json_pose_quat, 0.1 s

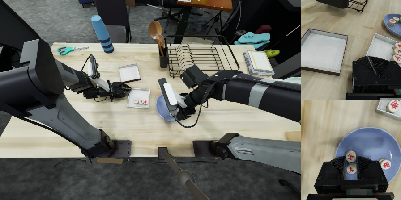R 165 -58 37, -12 38 -92, 96 27 -2, 23. L 308 178 31, 31 -90 -30, -92 -36 12, 0. Camera 21 65 525, 40 -1 -92, 0 -100 2
{"right": {"position": [0.165, -0.058, 0.037], "rotation": [0.166, -0.594, -0.779, -0.115], "gripper": 0.023}, "left": {"position": [0.308, 0.178, 0.031], "rotation": [0.372, 0.687, -0.425, 0.458], "gripper": 0.000}}

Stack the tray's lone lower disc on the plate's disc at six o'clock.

{"right": {"position": [0.165, -0.058, 0.036], "rotation": [0.166, -0.598, -0.776, -0.113], "gripper": 0.016}, "left": {"position": [0.304, 0.179, 0.025], "rotation": [0.371, 0.695, -0.424, 0.446]}}
